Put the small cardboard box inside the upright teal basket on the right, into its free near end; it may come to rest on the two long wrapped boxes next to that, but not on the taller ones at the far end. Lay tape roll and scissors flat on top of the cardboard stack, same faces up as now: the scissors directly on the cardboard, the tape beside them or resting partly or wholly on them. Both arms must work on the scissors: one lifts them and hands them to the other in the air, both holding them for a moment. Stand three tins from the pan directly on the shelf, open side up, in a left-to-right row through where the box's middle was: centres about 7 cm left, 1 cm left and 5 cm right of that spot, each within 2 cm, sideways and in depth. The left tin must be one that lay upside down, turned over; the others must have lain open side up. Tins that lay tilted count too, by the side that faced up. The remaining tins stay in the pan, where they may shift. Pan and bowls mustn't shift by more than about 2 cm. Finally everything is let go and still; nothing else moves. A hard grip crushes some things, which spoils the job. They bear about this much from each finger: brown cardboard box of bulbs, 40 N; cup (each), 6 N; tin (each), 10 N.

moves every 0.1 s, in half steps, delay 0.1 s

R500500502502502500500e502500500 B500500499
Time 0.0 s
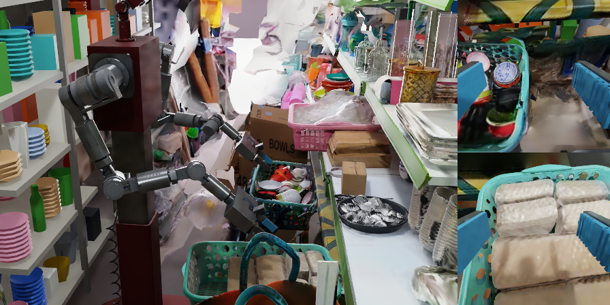C520 R534698605576564493488502401074e413661610 L540713788575565492487504401075e420663807 E500552

R507494511508504499500e508500503 L496504502
R510494517514506502500e515498504 L496504502
R511494525521510504500e523496506 L496502504
R513492531525516503500e525494507 L496504504
R514490537529518505500e531494511 L496504502
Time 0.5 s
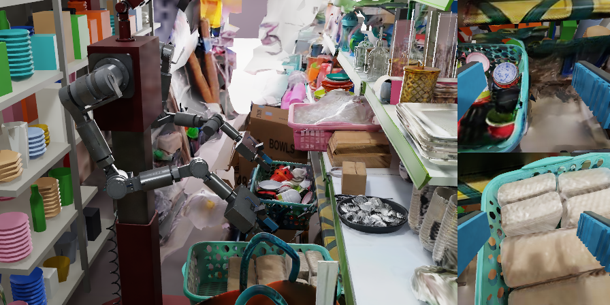C520 R535699607573568494480513403074e416660611 L540713788575565492487504401075e420663807 E500552

R515486543533520508500e538490512
R515484547537524510500e543488511
R514480553540526512500e544486513
R510478557540528514500e546484515
R509474561540528514500e546482515
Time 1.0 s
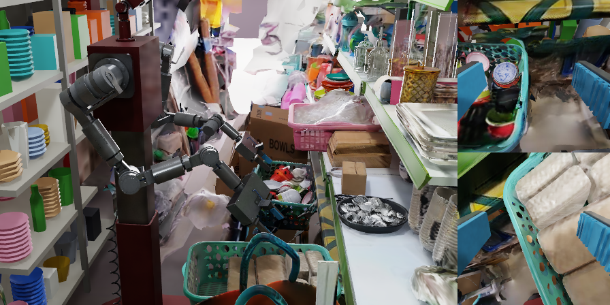C520 R537696617565576501455539420074e425657614 L540713788575565492487504401075e420663807 E500552

R507470564540528516500e548478515
R503468566538530520500e550476517
R499464566536530520500e550474517
R495462565534530520500e546472517
R493460561530530521500e544470515
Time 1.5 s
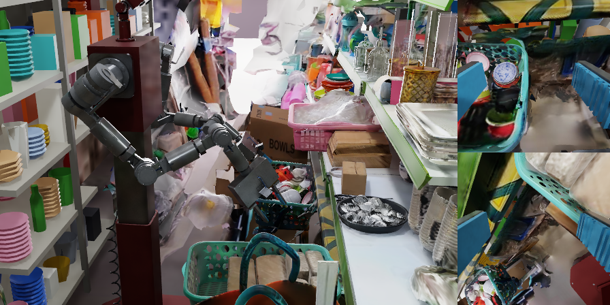C520 R536690633552585512427551455074e437652618 L540713788575565492487504401075e420663807 E500552

R488458560526528521500e544468515
R486456556525526521500e540468516
R484456552523526522500e538468516
R481458546518524520500e534470516
R480460540514522519500e532470515
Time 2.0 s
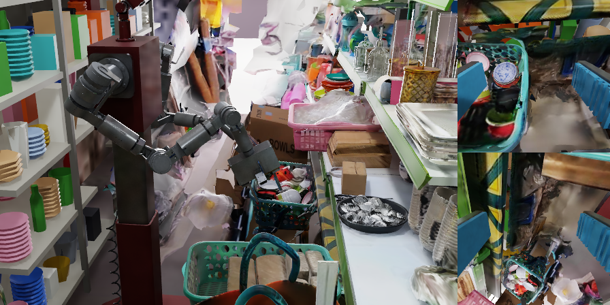C520 R531681646537591520409540489074e448644621 L540713788575565492487504401075e420663807 E500552

R482464534510520517500e528472513
R483466530508516515500e525474511
R487470526508514513500e521478510
R490476519505512510500e515482508
R492480515503508506500e511488507
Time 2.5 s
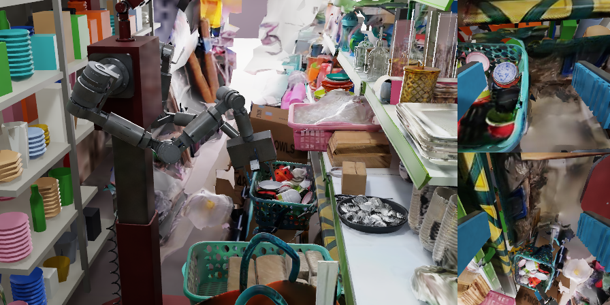C520 R525673653526594522404525509074e454638624 L540713788575565492487504401075e420663807 E500552

R497486510e506492503
R501492508e502496502
R503496506
R505496506
R503496506
R503496506
R502498504
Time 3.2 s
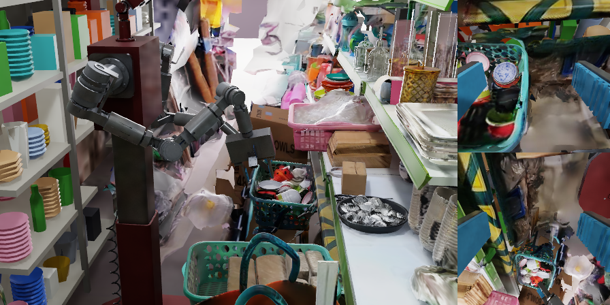C520 R524672654525594522403523511074e455636625 L540713788575565492487504401075e420663807 E500552

hold
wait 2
L505500487500502502500e508500497
L515500452498510504500e529500489
L528492404497522506500e554498478
L535482359497532510500e581494469
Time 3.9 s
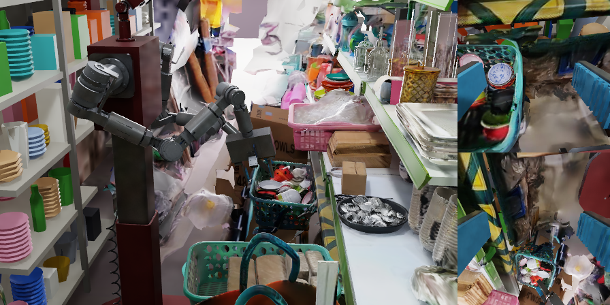C520 R524671654525594522403523511074e455636625 L542713782573567488481503402075e425663805 E500552

L535466323499544512500e604484458
L524446300503556512500e618470453
L509426292509566511500e627454448
L490412300519574506500e629436444
L471402322524578501500e620422443
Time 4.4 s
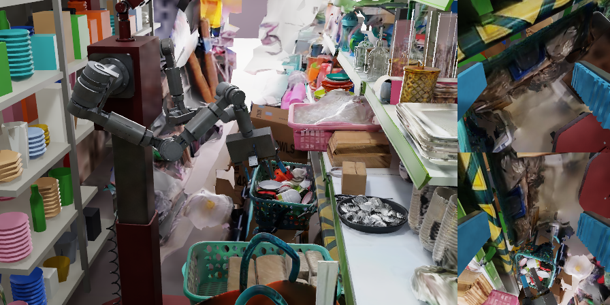C520 R524671654525594522403523511074e455636625 L547701734552576461436504423075e452655794 E500552

L454402354532578499500e611410444
L448406393536576496500e597400447
L448416431538570494500e579400453
L456426463537560492500e562404461
L464440484535548492500e545416467
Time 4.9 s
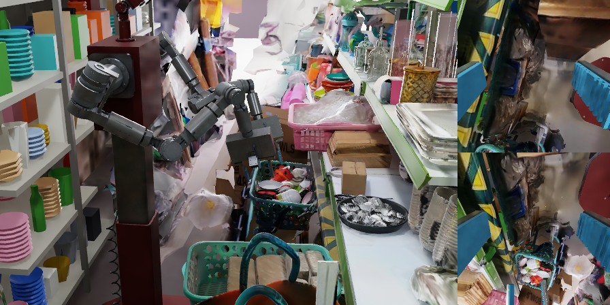C520 R524671654525594522403523511074e455636625 L535678705525589461403521485075e477632781 E500552

L475456497527534493500e529436475
L486474502516520496500e515464486
L496490500506506499500e506486495
hold
hold
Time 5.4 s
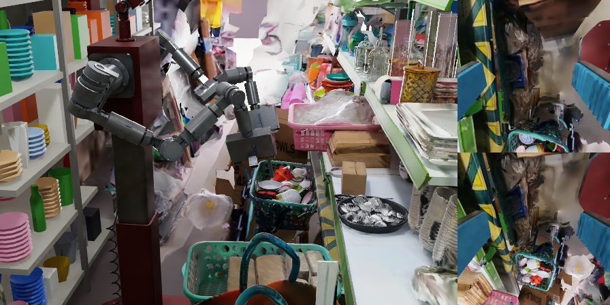C520 R524671654525594522403523511074e455636625 L530670704521594472404525510075e484620776 E500552

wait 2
B505502500
B509504500
B513506500
B516507500
B516507500
B516507500
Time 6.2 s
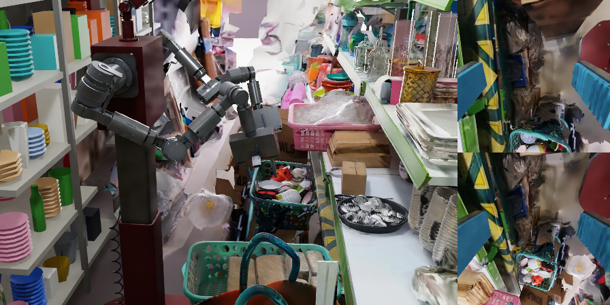C520 R527671655525594522403523511074e458636626 L533670705521594472404525510075e487620777 E500552

B516507500
B516508500
B516508500
B516508500
B516507500
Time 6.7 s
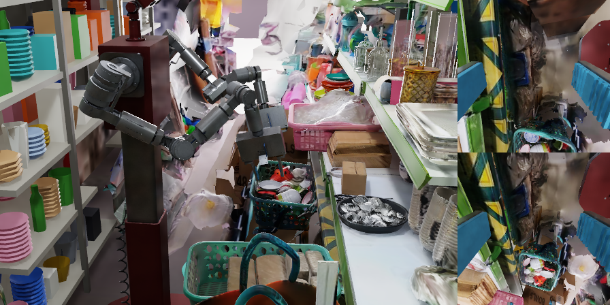C520 R533671657525594522403523511074e464636628 L539670707521594472404525510075e492620779 E500552

B517507500
B517507500
B517507500
B516508500
B516508500
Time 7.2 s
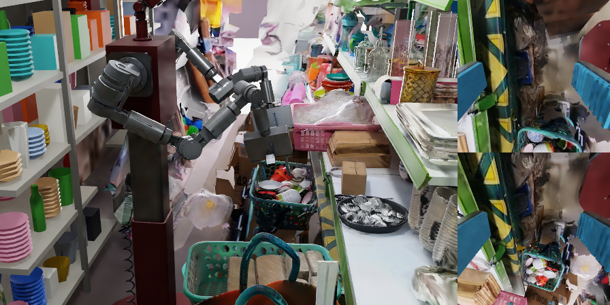C520 R539671659525594522403523511074e470636630 L545670708521594472404525510075e498620780 E500552

B516508500
B516507500
B516507500
B516507500
B516507500
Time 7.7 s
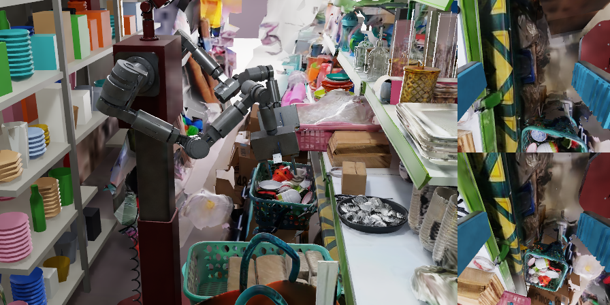C520 R544671661525594522403523511074e475636631 L550670710521594472404525510075e504620782 E500552

B516508500
B516508500
B516508500
B517507500
B517506500
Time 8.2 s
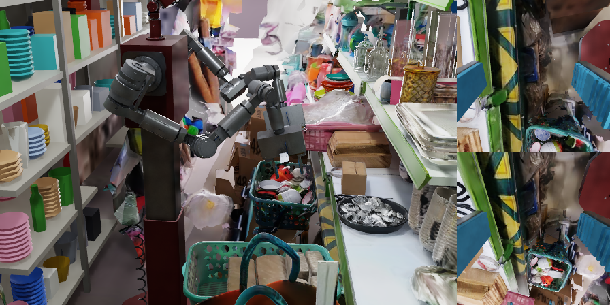C520 R550671663525594522403523511074e481636633 L556670712521594472404525510075e509620784 E500552

B518505500
B518504500
B518504500
B518504500
B518505500
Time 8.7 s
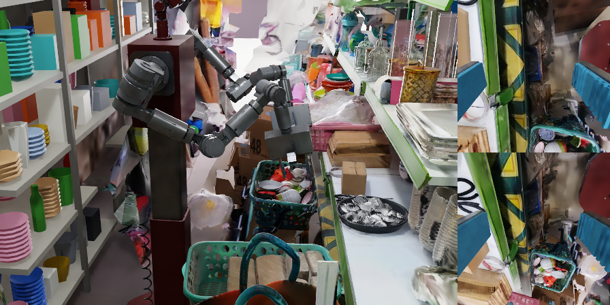C520 R556671663525594522403523511074e487636634 L562670713521594472404525510075e515620785 E500552

B517505500
B517505500
B517505500
B518504500
B518504500
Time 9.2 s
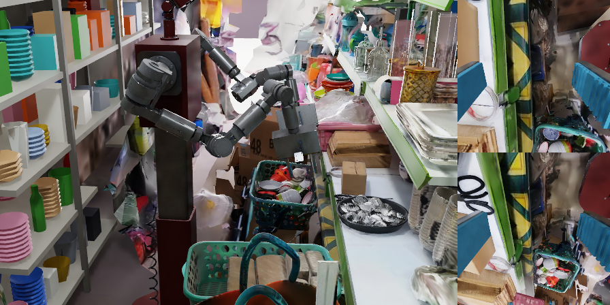C520 R562671664525594522403523511074e493636635 L568670714521594472404525510075e521620786 E500552

B518504500
B518505500
B518505500
B518505500
B518505500
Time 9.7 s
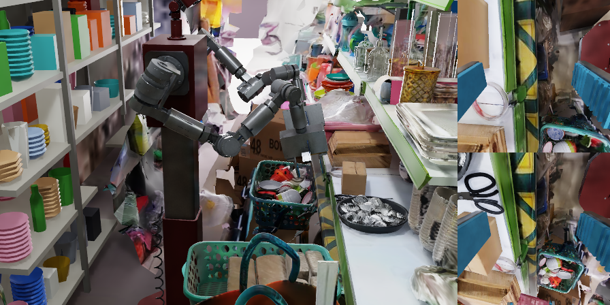C520 R568671665525594522403523511074e499636636 L574670714521594472404525510075e527620786 E500552

B517505500
B517505500
B517504500
B518504500
B518504500
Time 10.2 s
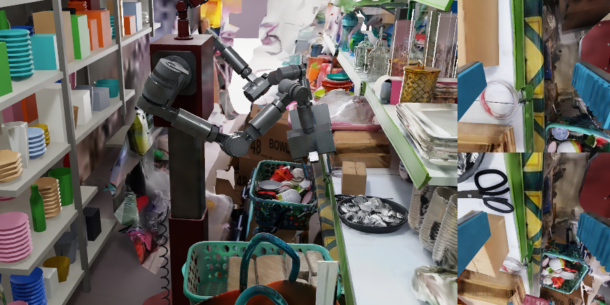C520 R574671666525594522403523511074e505636636 L580670715521594472404525510075e533620787 E500552

B518505500
B518505500
B518505500
B518505500
B518504500
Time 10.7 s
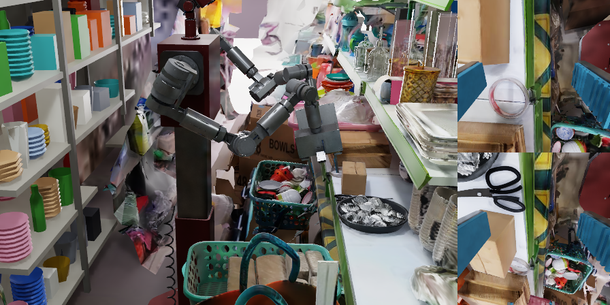C520 R580671666525594522403523511074e511636637 L586670716521594472404525510075e540620788 E500552

B517504500
B517504500
B517505500
B518505500
B518505500
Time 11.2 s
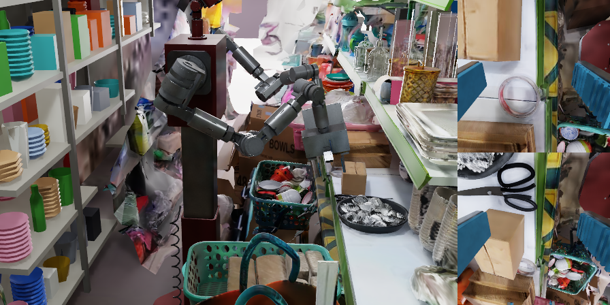C520 R586671667525594522403523511074e517636638 L592670716521594472404525510075e546620789 E500552

B518505500
B518504500
B517504500
B518504500
B518505500
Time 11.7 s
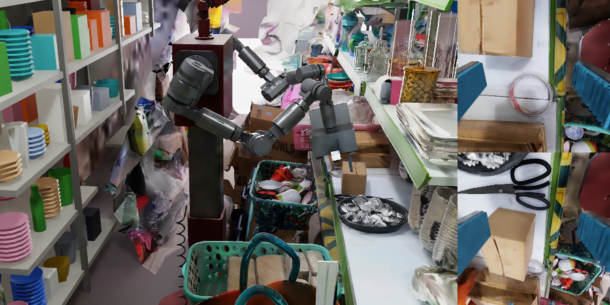C520 R592671668525594522403523511074e523636638 L598670717521594472404525510075e552620789 E500552

B518505500
B518505500
B517505500
B517505500
B517505500
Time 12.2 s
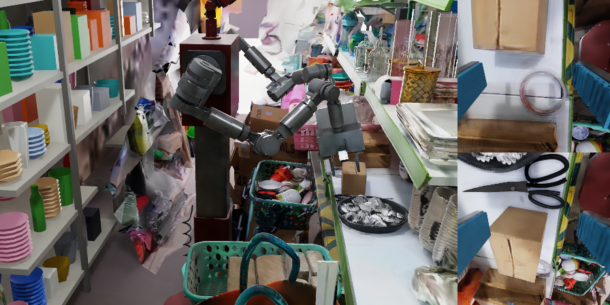C520 R599671669525594522403523511074e529636639 L604670718521594472404525510075e558620790 E500552

B518504500
B518504500
B518504500
B518505500
B518505500
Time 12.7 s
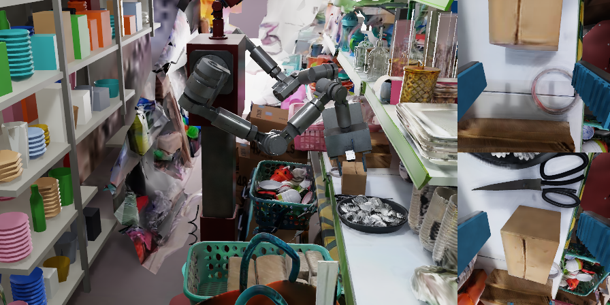C520 R605671669525594522403523511074e535636640 L610670719521594472404525510075e564620791 E500552

B518505500
B518505500
B513503500
B508502500
hold
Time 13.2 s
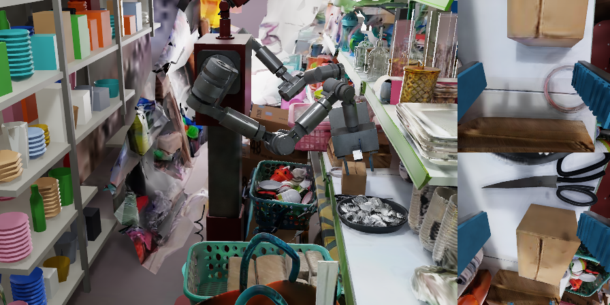C520 R610671670525594522403523511074e541636641 L616670719521594472404525510075e569620792 E500552

hold
hold
hold
R492506503500504500466 L496508498500504500466
R487512507500506500466 L491516495500506500466
R485518510500506500486 L491518495500506500486
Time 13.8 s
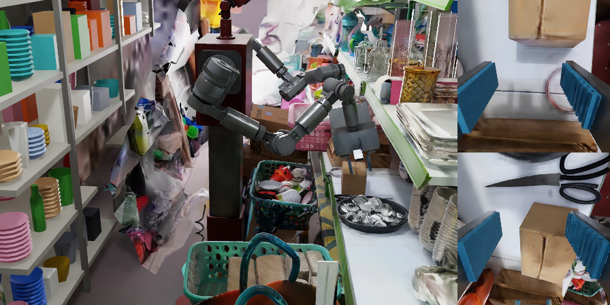C520 R610671671526594522404524513049e541637641 L616671719521594472404525512050e570620792 E500552

R487518509500506500500e488512485 L491518495500508500500
R491520507e494510479 L493520493
R494520505 L495522492
R497522506 L497524492
R501522506 L499524492
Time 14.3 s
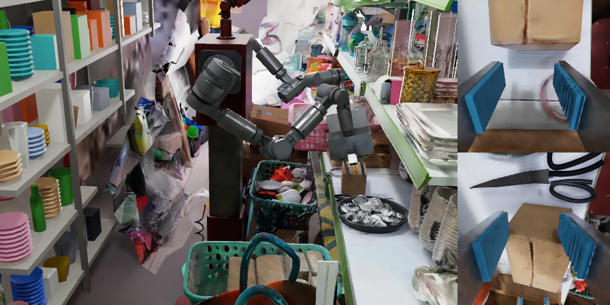C520 R608676673526594521404523516041e538640639 L614676717519594471404525515042e569622791 E500552

R503522506e498502484 L499522490
R501520506e498502480 L499520490
R501518508 L496516486
R502514514 L496514484
R501508508 L499508490
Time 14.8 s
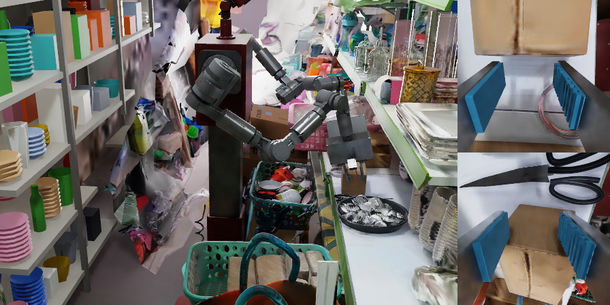C520 R608681675527594521404524516041e537641637 L614681714519594471404525515042e567623789 E500552

R501504508 L499502492
R503502508e507492487 L499500490
R501500510e508492485 L497500490
R501500512 L497500488
R501494508 L499492490
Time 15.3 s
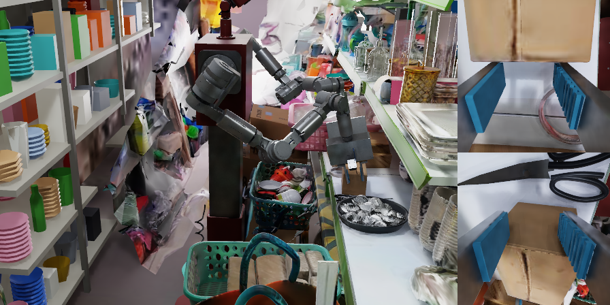C520 R609682676527594519404524516041e538640636 L614682713520594472404525516042e567623787 E500552

R501486506 L499486494
R501482506 L497482494
R501482506 L499480494
R501482506e511488487 L499482494
R501482506e512486485 L499482494
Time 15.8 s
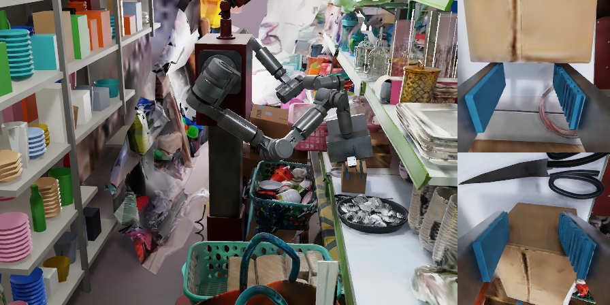C520 R608679676526595519404523517041e539639636 L614679714520594473404525516042e567621787 E500552

R500482504 L499480494
R501482506 L497480492
R501490506 L497488492
R501496506 L499496494
R501498506 L499498494
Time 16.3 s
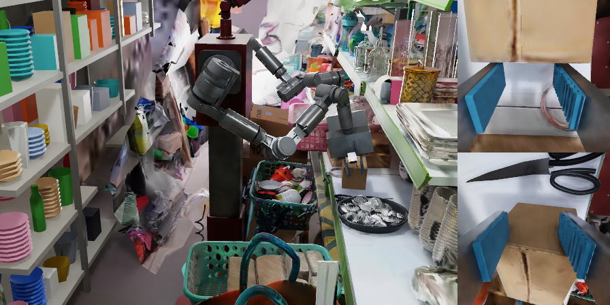C520 R608676676526595519404523517041e541637635 L614676713520594473404525516042e568620786 E500552

R500500504 L497498494
R501500506 L497498494
R501498506 L499498494
R501498506 L499498494
R501498506 L499498494
R501498506 L499498494
R501500506 L497498494
R499500506 L497498494
R501498506 L499498494
R501498506 L499498494
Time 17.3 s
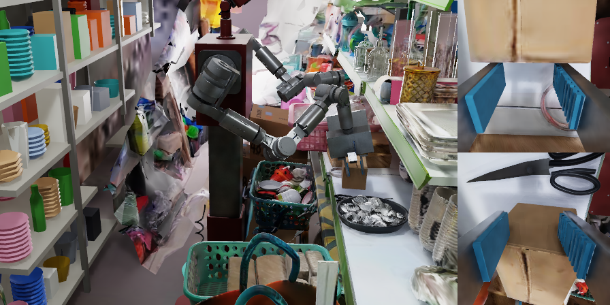C520 R608676676526595519404523517041e541637635 L614676713520594473404525516042e568620786 E500552

R501500506 L497498494
R501500506 L499498494
R501498506 L499498494
R501498506 L497498494
R501498506 L497498494 B496500499
R501500506 L499498494 B491498499
R501500506 L499498494 B486497498
R501498506 L499498494 B483496498
R501498506 L499498494 B482496497
R501500506 L499498494 B482496497
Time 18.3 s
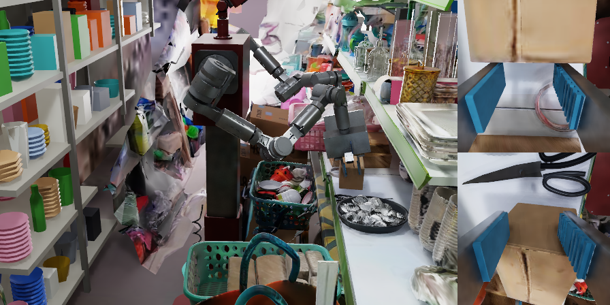C520 R605676675526595519404523517041e537637634 L611676713520594473404525516042e565620786 E500552

R501500506 L497498494 B482496497
R501498506 L497498494 B483495497
R501498506 L499498494 B483495497
R501500506 L499498494 B483495497
R501500506 L497500494 B483495498
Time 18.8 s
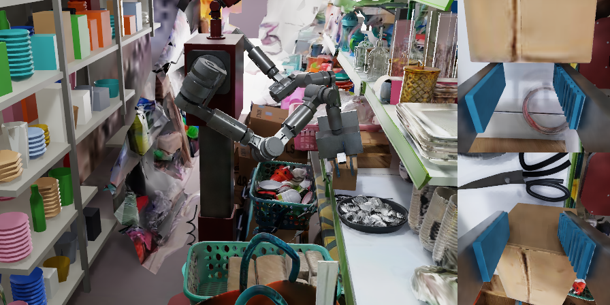C520 R598676674526595518404523518041e531637633 L605676711519594473405525517042e559620785 E500552

R501498506 L497498494 B482495498
R501498506 L499498494 B482495497
R501500506 L499498494 B482495497
R499498506 L499498494 B482495497
R499498506 L499498494 B483496497
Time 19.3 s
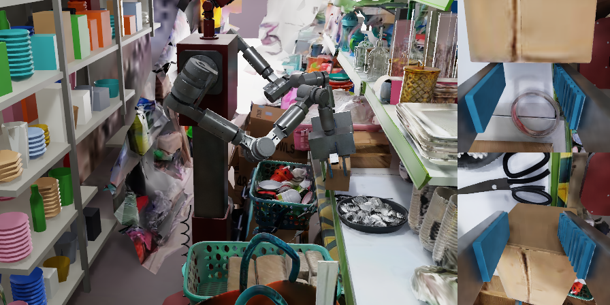C520 R592676672526595518404523518041e524637632 L598676710519594473405525518042e554620784 E500552

R501500506 L497498494 B483496497
R501500506 L497498494 B483496497
R501498506 L499498494 B482495497
R501498506 L499498494 B482495498
R501500506 L497498494 B482495498
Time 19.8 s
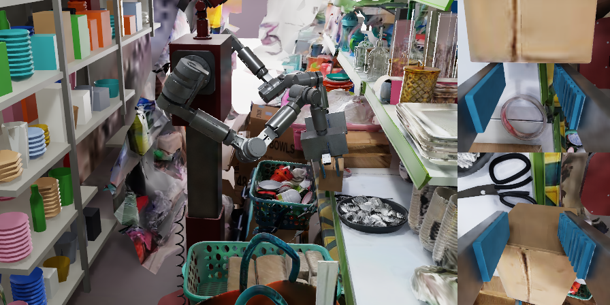C520 R586676671526595518405523519041e518637631 L592676708519594472405525518042e548620783 E500552

R501500506 L499498494 B482495497
R501498506 L499498494 B483495497
R501498506 L497498494 B483495497
R501500506 L497498494 B483495497
R501500506 L499498494 B483495497
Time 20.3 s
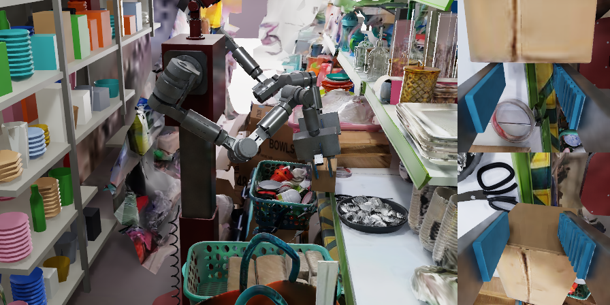C520 R579676670526595518405523520041e511637631 L586675707519594472405525519042e543620782 E500552

R501498506 L499498494 B482495497
R501498506 L499498494 B482496497
R501498506 L497498494 B482496498
R501500506 L497498494 B482496497
R501500506 L499500494 B483495497
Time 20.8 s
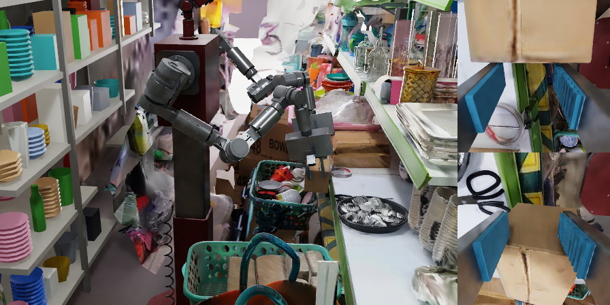C520 R573676668527595518405523520041e504637630 L580675706519594472405525520042e537620780 E500552

R501498506 L499500494 B483495497
R501498506 L499498494 B483495497
R501500506 L499498494 B483495497
R501500506 L499498494 B482495498
R501498506 L497498494 B482495498
